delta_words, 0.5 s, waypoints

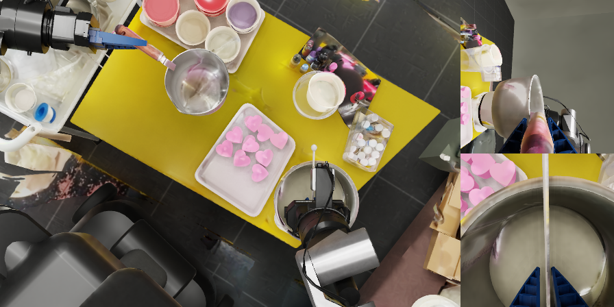R 167 1181 -52, 0 95 31, 100 0 1, 12. L -158 975 228, 99 12 -11, 11 -99 -7, 20. Camera 1287, 0 100 4, 100 0 0

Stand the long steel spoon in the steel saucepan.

R right 1 up 24 away 4 close 12 L right 57 down 17 near 50 tipaway 1 cw 2 tipleft 1 close 20
